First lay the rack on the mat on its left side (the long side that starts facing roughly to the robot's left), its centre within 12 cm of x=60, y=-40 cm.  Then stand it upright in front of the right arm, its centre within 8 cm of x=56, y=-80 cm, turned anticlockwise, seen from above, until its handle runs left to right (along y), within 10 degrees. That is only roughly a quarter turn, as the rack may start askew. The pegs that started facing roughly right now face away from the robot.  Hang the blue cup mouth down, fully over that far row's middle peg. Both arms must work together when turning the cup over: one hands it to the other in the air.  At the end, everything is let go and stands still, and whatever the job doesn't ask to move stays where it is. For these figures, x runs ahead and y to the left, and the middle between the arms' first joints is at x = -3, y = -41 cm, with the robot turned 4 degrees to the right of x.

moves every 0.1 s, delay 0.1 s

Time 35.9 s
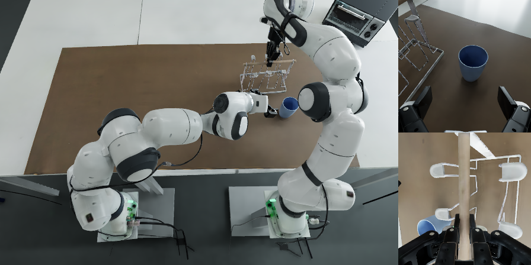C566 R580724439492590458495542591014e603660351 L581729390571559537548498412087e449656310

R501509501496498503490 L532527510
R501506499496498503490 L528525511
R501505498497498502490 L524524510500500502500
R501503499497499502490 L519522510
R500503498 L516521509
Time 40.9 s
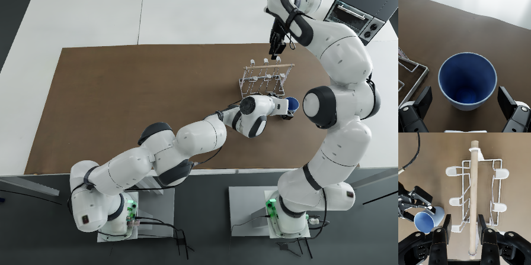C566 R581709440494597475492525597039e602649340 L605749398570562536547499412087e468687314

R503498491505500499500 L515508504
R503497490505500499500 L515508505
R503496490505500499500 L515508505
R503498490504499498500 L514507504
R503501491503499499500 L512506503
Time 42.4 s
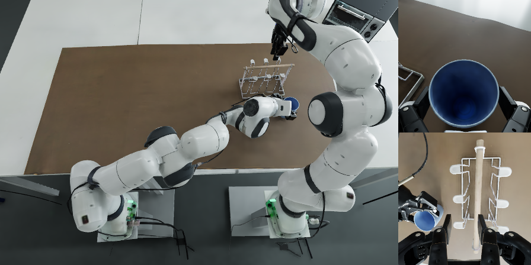C566 R582707437496598481492518598039e602643332 L610752400571560538547500412087e471696315

R500500502 L497501500
R500499503 L497501499
R500500503 L497501499
R500500503 L497501499
R500499502 L497501499
R500499502 L497500499
R500499502 L498500499
R500500502 L498498499
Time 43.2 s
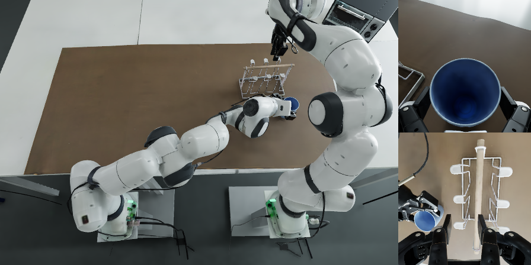C566 R582707437496598481492518598039e602643331 L609752400571560538547500412087e471696315

R500500502 L498498499
L499498499
L499498499
hold
hold
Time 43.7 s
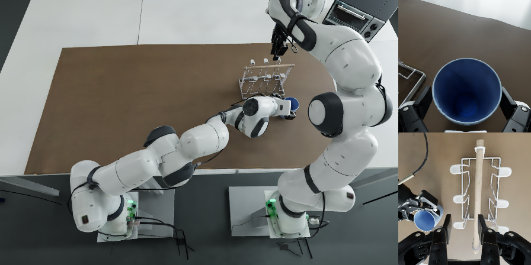C566 R582707437496598481492518598039e602643331 L609752400570560538547500412087e470695315

hold
hold
hold
hold
hold
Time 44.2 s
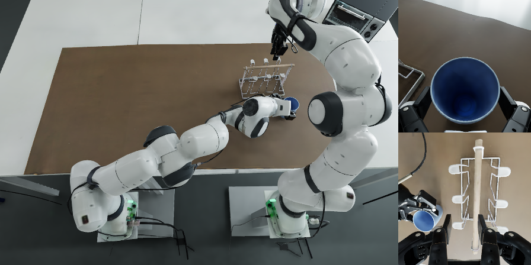C566 R582708438495598481492518598039e602644332 L609752399570560537547500412087e470695315

hold
hold
R499499499499500499540 L501500501500500500460
R499499499499500499540 L501500501500500500460
R499500500500500499540 L501500501500500500460
R499500501500500499535 L501500501500500500460
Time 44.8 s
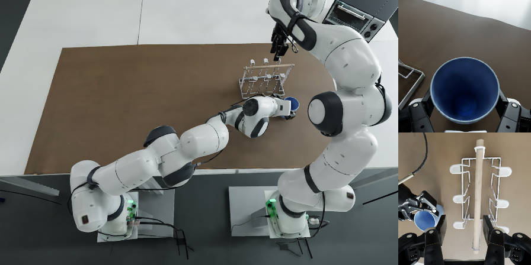C566 R582707437495598481492519598065e602644332 L609752399570560537547500412075e470695315

R499501501500500499522 L501500501500500500460
R500501501500500499510 L501500501500500500460
hold
hold
R502500500
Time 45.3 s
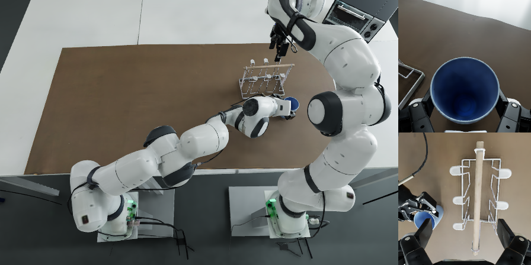C566 R581707437495598481491519598087e602644332 L609752399570561537547500412075e470695315

R502500500
R502500500
R502500500
R502500500
R501500500500501500500
R500499499
R497497498500504504500 L500500500
R494495497500507508500
R490491494500510514500 L495492498498499499490
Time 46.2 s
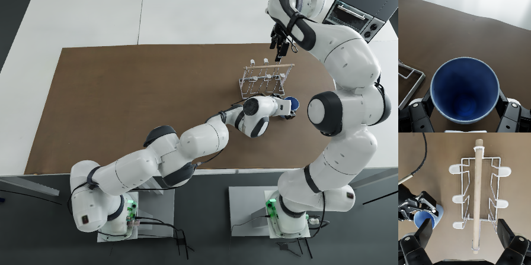C566 R581707438495598481493519598087e602644332 L609752400570561537547500412075e470694315

R488488492500513518500 L490483495497498497490
R489486492501514519500 L479473495494497495490
R490486491502514518500 L468466495490495494490
R490488489502512515500 L461466493489496495490
R490490488502512513500 L453468493489496495490
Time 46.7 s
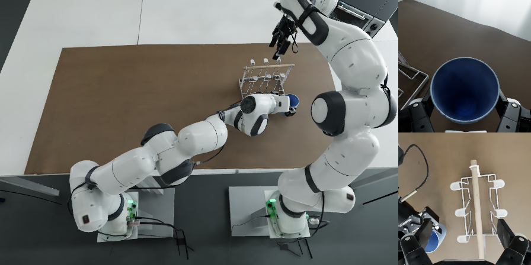C566 R577703437472594481503520598087e605643331 L605745401573558537551491414075e467687317

R490491487501512513500 L448471493488496494490
R490492487501512513500 L445474493488496494490
R493494489501510510500 L454482490491498497490
R494494489502510510500 L454482490491498497490
R492494489502510511500 L453480490491497496490
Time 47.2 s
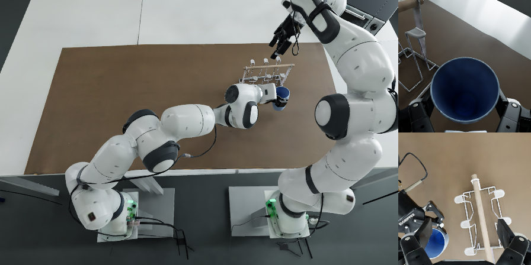C566 R574701435459590484510522597087e605640326 L592736404576556533554475420075e455671323

R491492489502511513500 L449478492490496494490
R494494489502510510500 L456481491492497496490
R495493489502511510500 L454480491492497496490
R494493490502511511500 L453479491492497496490
R492492489501512513500 L450477492491496495490
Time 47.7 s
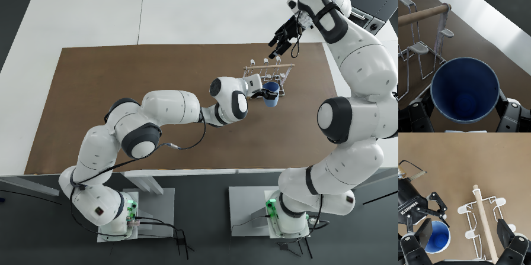C566 R571698434446584488516523596087e605638322 L578729407579553531555459428075e442662329

R495494490501511510500 L457481491494498497490
R496494490501511510500 L455481491493497497490
R494493491502512511500 L454481491492497497490
R493492490502513512500 L451480491491496496490
R496494490502511510500 L458483489494497498490
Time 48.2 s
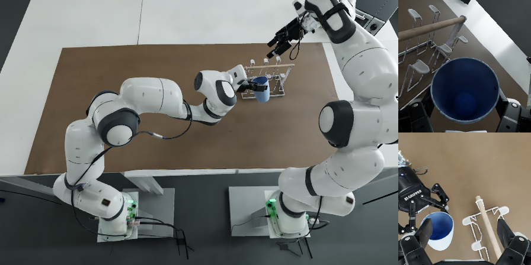C566 R568695433435576493522527594087e605637317 L565721410582549529555445437075e428656334

R496494489502512510500 L457483490493497497490
R494493489502512512500 L457483490491497496490
R493493490502513512500 L457482490490497495490
R490495487502515514500 L455481496488496493490
R486496486502517516500 L455482499485495492490
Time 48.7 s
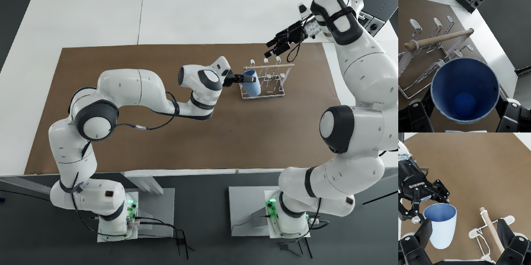C566 R565693431425566500528531591087e603635312 L551714414585544529552431450075e415651335

R481499483502518518500 L457485501483494491490
R479502480502519518500 L460487503482493490490
R478505478502519518500 L462488503480491490490
R478506478503520517500 L464488502479491489490
R477507478503520517500 L465488502479491489490
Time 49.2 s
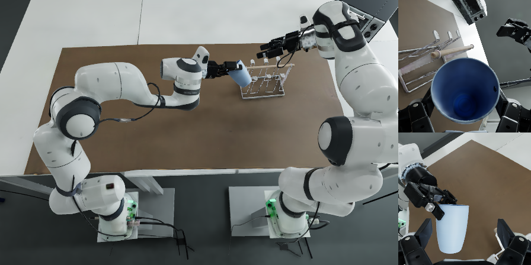C566 R555691428412545514534541584087e599632302 L537707422589534528542413474075e404648334

R477507478502520517500 L465488502479491489490
R478508478502520516500 L465489503479491490490
R479508479502520516500 L466490503479491490490e483486480
R480508480501520515500 L467491503479491490490e484487480
R483509481501519514500 L470492502480491491490
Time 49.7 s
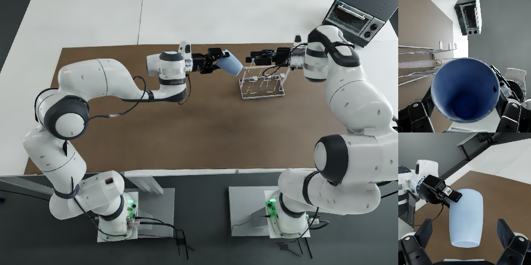C566 R543691423407522531538551577087e594631292 L525701430592524532525403503075e396646332

R490509483501516510500 L477496497484494493490
R492509487501514507500 L482498495486495495490
R494508492501512504500 L486499492488496496490
R495508496501511503500 L488500492489496497490
R496508497501510502500 L489501491491496498490
